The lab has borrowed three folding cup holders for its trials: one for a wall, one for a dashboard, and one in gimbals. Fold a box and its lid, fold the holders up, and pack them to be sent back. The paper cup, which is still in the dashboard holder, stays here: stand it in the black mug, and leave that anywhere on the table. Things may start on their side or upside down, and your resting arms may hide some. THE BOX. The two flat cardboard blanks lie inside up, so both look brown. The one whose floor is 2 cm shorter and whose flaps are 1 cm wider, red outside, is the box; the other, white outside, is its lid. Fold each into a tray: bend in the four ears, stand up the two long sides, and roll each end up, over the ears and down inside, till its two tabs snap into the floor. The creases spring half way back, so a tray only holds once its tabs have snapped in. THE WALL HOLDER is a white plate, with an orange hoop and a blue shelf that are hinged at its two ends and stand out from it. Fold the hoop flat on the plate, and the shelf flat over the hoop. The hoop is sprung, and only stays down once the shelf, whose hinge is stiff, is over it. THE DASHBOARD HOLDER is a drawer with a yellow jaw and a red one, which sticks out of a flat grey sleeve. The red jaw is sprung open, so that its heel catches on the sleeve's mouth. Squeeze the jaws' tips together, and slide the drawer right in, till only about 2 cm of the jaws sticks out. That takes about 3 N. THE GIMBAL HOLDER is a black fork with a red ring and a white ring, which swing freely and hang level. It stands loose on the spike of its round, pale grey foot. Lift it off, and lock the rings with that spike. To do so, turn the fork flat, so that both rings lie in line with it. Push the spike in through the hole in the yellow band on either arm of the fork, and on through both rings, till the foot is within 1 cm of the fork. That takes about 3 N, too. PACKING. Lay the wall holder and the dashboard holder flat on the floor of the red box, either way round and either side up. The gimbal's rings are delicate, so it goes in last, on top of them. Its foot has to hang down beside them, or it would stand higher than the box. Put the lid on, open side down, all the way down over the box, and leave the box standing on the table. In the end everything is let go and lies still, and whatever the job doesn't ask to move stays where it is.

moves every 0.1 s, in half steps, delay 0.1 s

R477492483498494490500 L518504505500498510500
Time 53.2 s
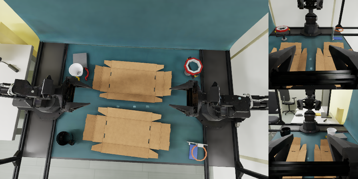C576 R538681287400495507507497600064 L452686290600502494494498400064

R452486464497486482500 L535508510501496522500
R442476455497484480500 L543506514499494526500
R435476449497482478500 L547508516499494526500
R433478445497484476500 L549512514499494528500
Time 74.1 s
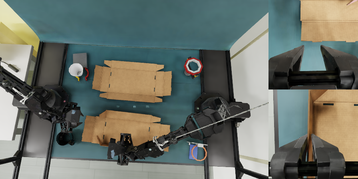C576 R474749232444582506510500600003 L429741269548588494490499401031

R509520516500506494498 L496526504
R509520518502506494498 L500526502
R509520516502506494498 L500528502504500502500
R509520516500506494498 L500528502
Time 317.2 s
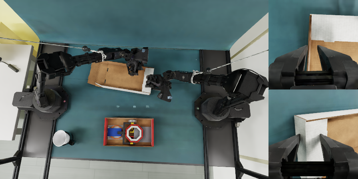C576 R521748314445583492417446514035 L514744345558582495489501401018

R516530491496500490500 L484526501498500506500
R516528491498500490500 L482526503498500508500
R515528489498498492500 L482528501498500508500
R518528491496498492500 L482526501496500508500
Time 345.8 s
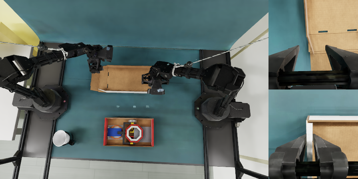C576 R529755317500598479400500502008 L456739347529596499493501400050

R514504507 L492512504
R512504505 L494512502
R510504505 L494512502
R510504503 L494512502
R510504503 L492514502
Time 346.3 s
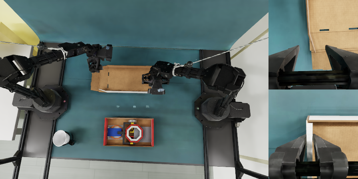C576 R530755317500598479400500502008 L456739347529596499494500400050

R510504503 L494510502
R508504506 L496510500
R508502504 L496510500
R508504504 L496508500
R508504504 L496508500
R506504504 L496508500
R506502504 L496508500
R508504504 L496508500
R508504504 L496506500
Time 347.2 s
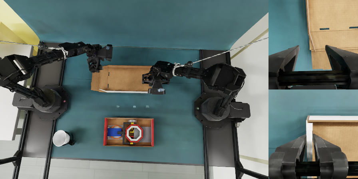C576 R530755317500598479400500502008 L455740348528596498494500400050

R506504504 L498504500
R506504504
R506504504
R506504504
R506504504 L488512501500496502500
R506502504 L478522501502494502500
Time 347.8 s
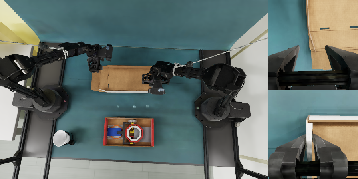C576 R530755317500598479400500502008 L455740348528596498494499400050

R506502504 L480550497
R506504504 L486572493
R506504504 L492564490
R508504504 L496538460
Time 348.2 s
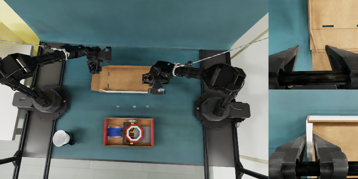C576 R530755317500598479400500502008 L453748348527596500497500400050

R506504504 L501518432
R506504504 L505508436
R506504504 L513502441
R506504504 L517500445
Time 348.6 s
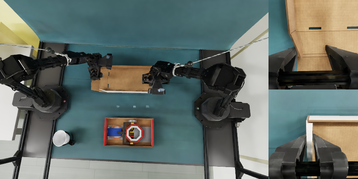C576 R530755317500598479400500502008 L453752340527596499497500400050

R506504504 L505480442
R506504504 L489462442
R506502504 L475450449
R506504504 L472450451
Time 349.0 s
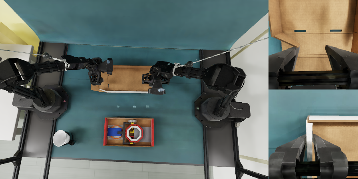C576 R530755317500598479400500502008 L454748332527596499498500400050

R506504504 L479468435
R506502504 L488488420
R506504504 L493500408
R506504504 L495502408
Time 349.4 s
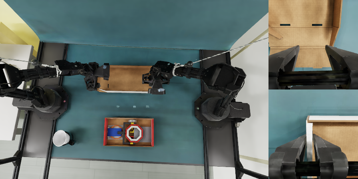C576 R530755317500598479400500502008 L452742323527596499499500400050

R506504504 L493534444
R506502504 L493564476
R506504504 L492562498
R506504504 L495540528
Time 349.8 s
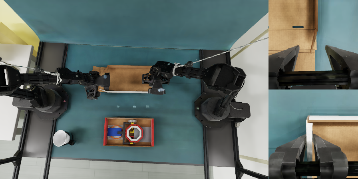C576 R530755317500598479400500502008 L452748312528596499497500400050

R506504504 L501522558
R506502504 L501512554
R506504504 L512506549
R506504504 L524504545
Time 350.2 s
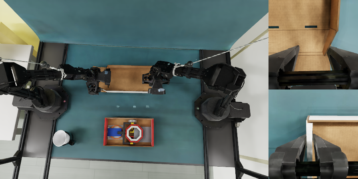C576 R530755317500598479400500502008 L452751320527596499497500400050

R506504504 L498490536500500496495
R506504504 L467474524500498492495
R506504502 L447464513499498488492
R506504502 L438466505498498490494
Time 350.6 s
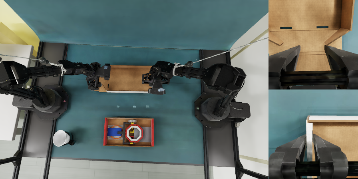C576 R530755317500598479400500502008 L451749326530595499496500400045

R506504504 L436480507498498490492
R506502504 L440492507498498490494
R506502504 L448502507498498490500
R506504504 L466504500498498494500
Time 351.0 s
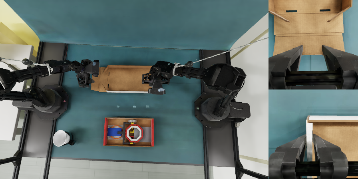C576 R530755317500598479400500502008 L442744329537593499496501400036

R506504504 L472506497498498496495
R506504502 L474506497498500496495
R506502504 L472506499
R506502504 L474506499496498498500
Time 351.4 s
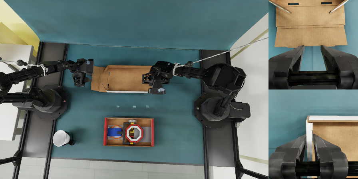C576 R530755317500598479400500502008 L437744330541591499496501400031

R504502504 L478506495
R506504502 L478508495496498498500
R506504502 L478508495496498498500
R506504504 L480508495498498498500
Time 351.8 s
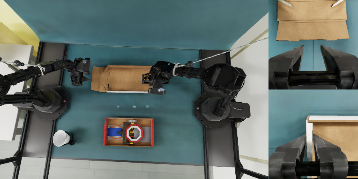C576 R530755317500598479400500502008 L434744331543590499496501400031

R506502504 L488506495
R506502504 L492508492
R506504504 L494508492
R506504502 L494508492
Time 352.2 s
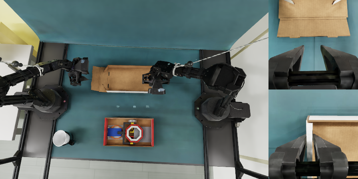C576 R530755317500598479400500502008 L433744331544590499497501400031

R504502504 L494508492
R506504504 L494508492
R506504502 L494508492
R506502504 L496506494
R506504502 L494508492
R506502504 L494508492
R506504502 L496506492
R504502504 L496506492
R506504502 L494508492
R506504502 L496526490496502500500
R506504504 L496542490496502498500
R504502504 L494554490496500496500
R506504504 L492556490496496496500
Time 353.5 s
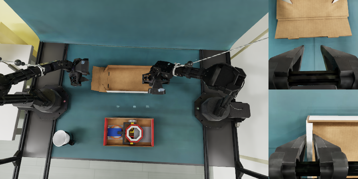C576 R530755317500598479400500502008 L433747331546589499495501400031

R506504504 L508540492496494498500
R506504504 L524522491494496502500
R504502504 L527498487
R506504504 L525480489
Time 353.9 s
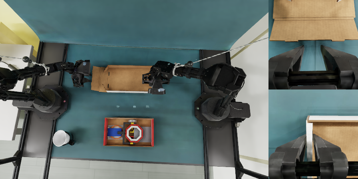C576 R530755317500598479400500502008 L435752331547588499498500400031

R504502504 L524468491
R506504504 L528458493
R506504502 L536466490499494512500
R504504504 L541476488495486524500
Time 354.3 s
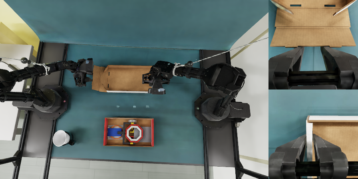C576 R530755317500598479400500502008 L440747331546589498500498400031

R504504504 L537498488491498518505
R504504504 L526516493484512509505
R504502504 L518528499478514503508
R504504502 L518530499476512501506
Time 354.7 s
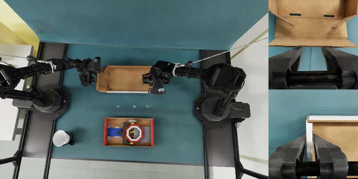C576 R530755317500598479400500501008 L446746329538592492501491400036

R504504502 L522520501474508499507
R504502504 L524512499472506499505
R504502504 L524506497472506499507
R504504502 L526504495472506499505
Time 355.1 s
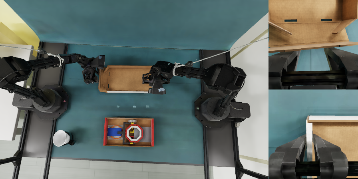C576 R531755317500598479400501501008 L449750330537590476496476403045

R502504502 L522498495466512500508
L518494495460516500506
L516490495458516500508
L516488495456518500506
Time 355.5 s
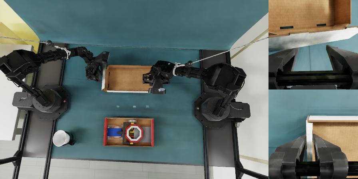C576 R531755317500598478400501502008 L452750330534583456490456411055

L516488495468504500505
L516488493478492499500
L518490493484484499500
L518488493484482499500
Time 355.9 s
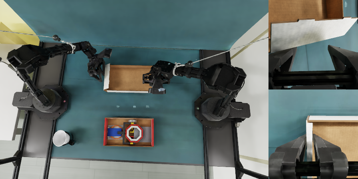C576 R531755317500598478400501502008 L454748330534574442490441420060

L512490493490488498500
L506494496494494500500
L504496494
L502498494
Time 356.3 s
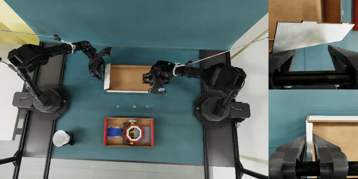C576 R531755318500598478400501502008 L456747330538571440495437422060

L502498494
L502496494
L502496494
L502496494
L502496494
L502496494
L502496494
L502496496
L502498496
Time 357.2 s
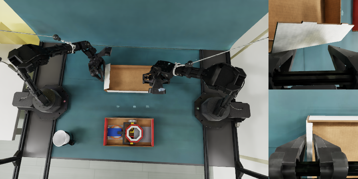C576 R531755318500598478400501502008 L456747330538570440496437423060

hold
R502504500
L506498496498486502500
L510498498498472506500
L510498498498462508500
L510496496498462508500
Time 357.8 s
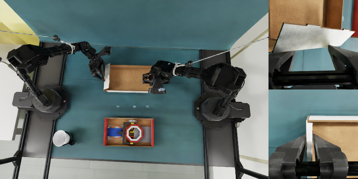C576 R531755318500598478400501502008 L457747330543570443506435424061

L510498494498462508500
R502504500 L510498492498460508500
L508502492497462510494
L506502494497462512494
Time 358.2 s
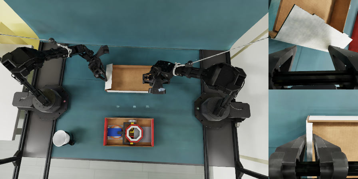C576 R531755318500598478400501502008 L459747330552572454528434430060

L506504494497462514493
L504506496497462516500
L502506498499464516495
L502506498499464514500
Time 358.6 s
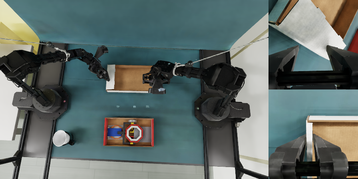C576 R531755318500598478400501502008 L461747329556575464549435442052

L500508498499464512494
L500510496499462512500
L498510498501462512494
L496510498500462510500
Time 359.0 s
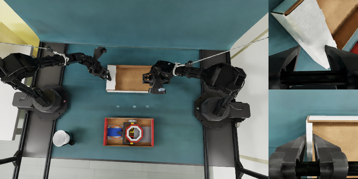C576 R531755318500598478400501502008 L462748329557578475566438457046

L496510498500462510495
L496510498500462510500
L496510498501462512494
L496510498501462512495
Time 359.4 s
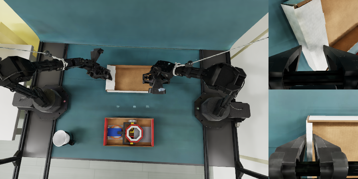C576 R531755318500598478400501502008 L463749329557581488578442477039

L496510498500464510494
L496510496500466510500
L496512494505480516495
L496516492507494522500
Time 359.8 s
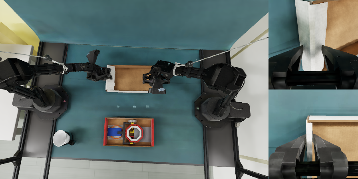C576 R531755318500598478400501502008 L463750329553584500584447499033

L496516496511504523495
L496518498511508525500
L494518498512508531494
L492516498510508536500
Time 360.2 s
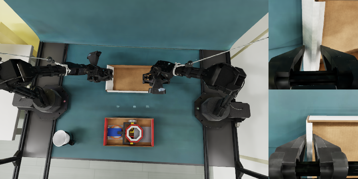C576 R531755318500598478400501502008 L463751329542591505591458502028

L492514500510510540494
L490514500508510542495
L490514502508508542494
L490512504508506540495
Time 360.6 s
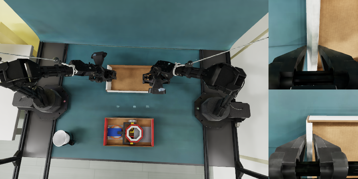C576 R531755318500598478400501502008 L462753328520598507598480499020

L488510505506504532490
L484510503505504526492
L480510503503502524492
L478512503503502522494
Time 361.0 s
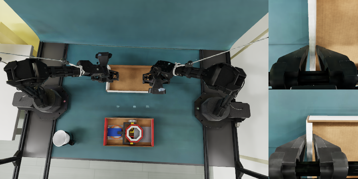C576 R531755318500598478400501502008 L461753328504599509600496498011

L480512503501502516491
L482512505503502512493
L484510503502502508493
L484512503502500508493
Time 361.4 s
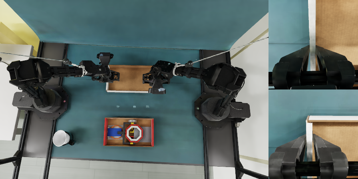C576 R531755318500598478400501502008 L461753328499600509600501497008

L482512503502502508493
L482512505500502508493
L484512503500500508493
L484512503500500508493
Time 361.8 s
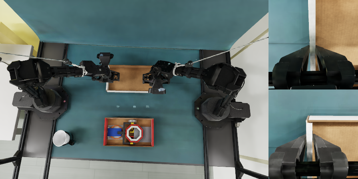C576 R531755318500598478400501502008 L461753328499600510600501497008

L482512503500500506493
L484512503500502506493
L484512503500500506493
L486510505
L482512505502502506493
L484512503500500506493
L484510505500500506493
L484510505500500506493
L484512505502500506493
R502502500500500500518 L484512505502500506518
R502502500500500500518 L484512503500502506518
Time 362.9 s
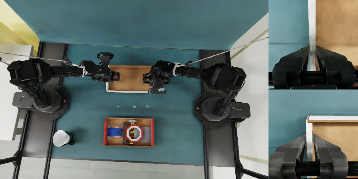C576 R531755318500598479400501502010 L461754328498600509600502497010

R502500500500500500513 L484510503500502506514
R496496500 L488506505
R494496496 L488506507
R494496496 L490506506
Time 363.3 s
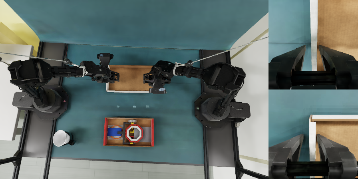C576 R532756318501598479400502503024 L460754328497600509600503497025

R492494496 L490506506
R492494496 L490506504
R492494496 L490506504
R492462496 L492478504
R490432497 L492450506
R488408501500500504505 L500424508504500500505
R486396501502500504505 L504416510504500500505
R482422503502514510500 L504438506500488490500
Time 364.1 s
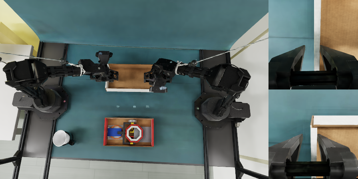C576 R533747318503597477400504503028 L459747328495600508600506498029

R478448503501528516500 L506464502493476482500
R478466507501536520495 L504480502491466478495
R484474505499540520495 L500490500489462479495
R486476503497540520495 L498492500489462479494
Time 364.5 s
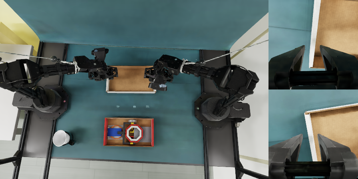C576 R531740319493597478402497519026 L460740327503600502599496512027

R488478505497542518500 L498492500489462481500
R488480505497542516500 L496492502489460481500
R488480505495540516500 L496494502487460483500
R492482504495540516494 L496494504487460483495
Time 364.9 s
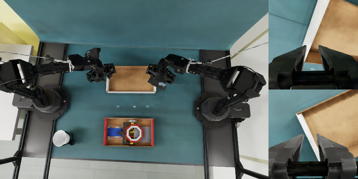C576 R530739320479596479410490543023 L461739325516599496592487536023

R494482506495542516494 L494498504487460485495
R496484506495542514494 L494498504487460485494
R496486506493542514500 L492500504487460485500
R496488508493542514500 L490502506487460487500
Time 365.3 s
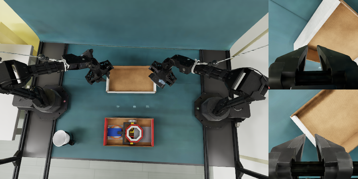C576 R530738321468593482425486565016 L461738325527596492579482558016

R500490508491542512500 L488502509485458489500
R502492508491542510495 L486504509485458489495
R502492508491542510495 L484506509485458489495
R500494506494528508500 L488508509492472494500
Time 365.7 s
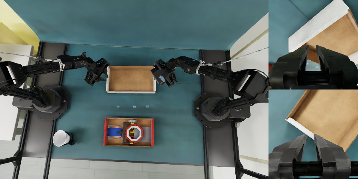C576 R532738322459590486445487582012 L460738326537592491561483578012

R500494506496526508500 L486510507492476496500
R502496506494528508500 L486510507492474496500
R502496506494528508500 L484510509492472496500
R498494504496518506500 L488508507496482498500
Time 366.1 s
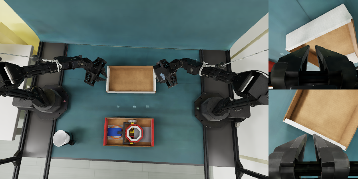C576 R533739323455589490459489591011 L459738326542590491547486587011

R494492502498508504500 L492506504498492500500
R492490500 L492504504
R494490500 L492506502
R492490502 L492506504
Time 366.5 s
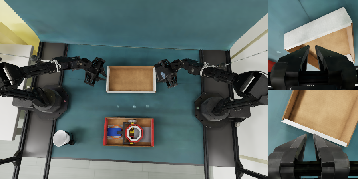C576 R533739324454588491464490593011 L458738327544590492542487590011

R492490502 L492506502
R492490500 L492506502
R492490500 L492506502
R492490500 L492506502
R492490500 L492506502
R492490500 L494504502
R492490500 L496504502
R494492500
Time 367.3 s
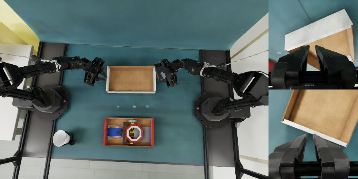C576 R533738324453588492465490593011 L458739327543590492542488590011

R496494500
R496496502
R494496502
R496496500
R496496500
R496496500
R496496500
R496496502
R496496502
R496496502
R496496502
R504502504496514502500 L494506502494486498500
R510506507492528504500 L488510505488472495500
R520516509490538504500 L483512511486462493500
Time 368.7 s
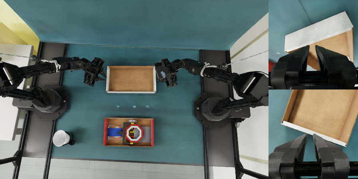C576 R533738324451587493470491595011 L457740327544590492537490592011

R528524507488542503500 L481510513486458493500
R532526506486542501489 L479512511484456493490
R534530504486540499489 L479516511484458495490
R526522503474556497500 L484536507490472497500
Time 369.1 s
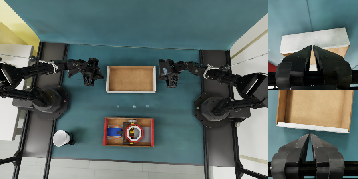C576 R536740326448585499494498600001 L453743329548588495513498599001

R516514499464564498500 L492552504496488498500
R510510498464560498500 L496558502
R508508496476540499500 L496542500
R508508496466556498500 L498520500
